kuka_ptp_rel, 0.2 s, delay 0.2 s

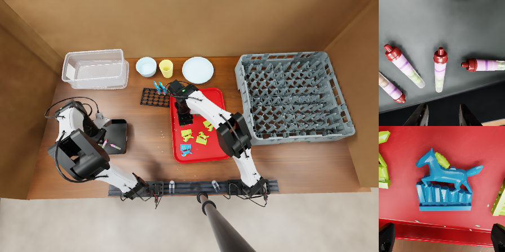R joints 38 132 111 -65 -8 115, 346 60 57, -5 15 -99, -97 -22 1, 78. L joints 38 110 78 -68 -11 58, 228 462 69, -24 5 -97, -35 -94 4, 27. Camera 29 30 895, 31 -1 -95, -2 -100 0

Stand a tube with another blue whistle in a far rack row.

R: GRIP(78.5)
L: PTP_REL {A1 -0.05, A2 0.27, A3 -0.04, A4 0.10, A5 -0.21, A6 -0.01}
L: GRIP(28.2)
